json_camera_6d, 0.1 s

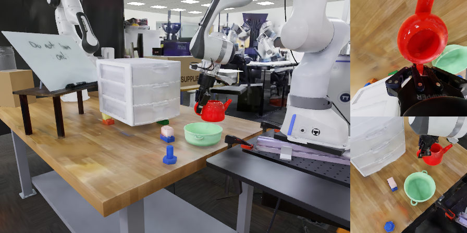R 106 -30 1149, -25 95 19, 23 25 -94, 17. Camera 367, 0 -96 -27
{"arm": {"position": [0.106, -0.030, 1.149], "rotation": [0.942, 0.191, 0.277, 0.226, 0.250, -0.941], "gripper": 0.017}}

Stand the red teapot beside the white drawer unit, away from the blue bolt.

{"arm": {"position": [0.105, -0.009, 1.163], "rotation": [0.940, 0.197, 0.278, 0.224, 0.258, -0.940], "gripper": 0.000}}
